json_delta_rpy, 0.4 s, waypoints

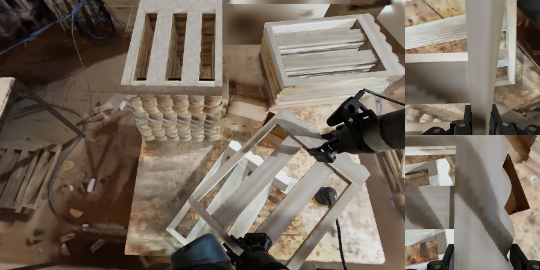R 444 -111 221, 24 25 -94, 71 -70 0, 62. L 176 148 225, 36 35 -87, -71 71 0, 21. Camera 193 206 832, 41 3 -91, 3 -100 -2

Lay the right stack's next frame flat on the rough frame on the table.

{"right": {"position": {"x": -9.6, "y": 98.1, "z": -117.0}, "rotation": {"roll": 0.2, "pitch": -0.2, "yaw": 8.2}, "grip": 0.24}, "left": {"position": {"x": -44.8, "y": 58.1, "z": -116.3}, "rotation": {"roll": -0.3, "pitch": 0.0, "yaw": 8.4}, "grip": 0.00}}
